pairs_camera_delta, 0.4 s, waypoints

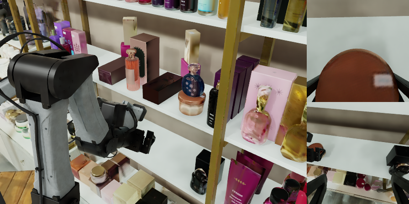R -46 105 870, 41 3 91, 88 24 -41, 97. L -154 122 1236, 49 24 84, 77 33 -54, 87. Camera 487, -1 -85 -53

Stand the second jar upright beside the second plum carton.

R: position x=+0 y=+0 z=+0 grip=+1 | L: position x=-19 y=-32 z=-45 rotation rx=+1.3 ry=+0.2 rz=-2.2 grip=-5
